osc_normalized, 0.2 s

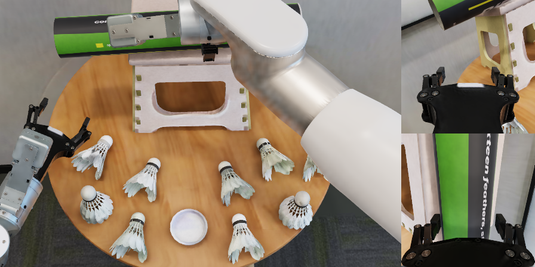R 705 5 259, 65 6 -76, 76 7 65, 71. L 595 252 150, 96 -26 -11, -29 -89 -34, 71. Camera 157 4 859, 50 1 -87, 1 -100 -1

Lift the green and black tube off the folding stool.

[0.020, 0.001, -0.028, 0.000, 0.000, 0.000, -1.00, 0.000, 0.000, 0.000, 0.000, 0.000, 0.000, -1.00]
